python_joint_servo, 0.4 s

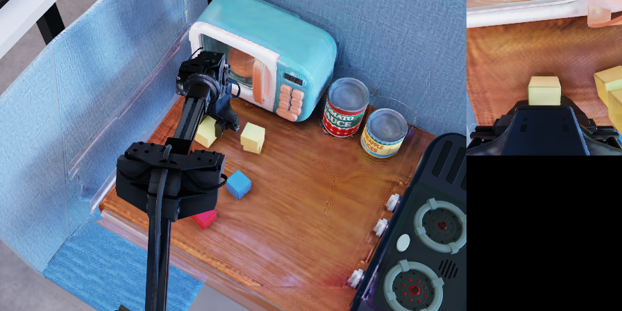R joints 25 43 -17 1 64 26, 389 185 31, -1 1 -100, -3 -100 -1, 28. Camera -14 -125 870, 39 26 -88, 55 -83 0
arm.servo_j([0.433, 0.753, -0.304, 0.010, 1.124, 0.460])
arm.gripper.move(0.028)

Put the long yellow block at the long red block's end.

arm.servo_j([0.385, 0.439, 0.068, -0.001, 1.057, -0.091])
arm.gripper.move(0.015)
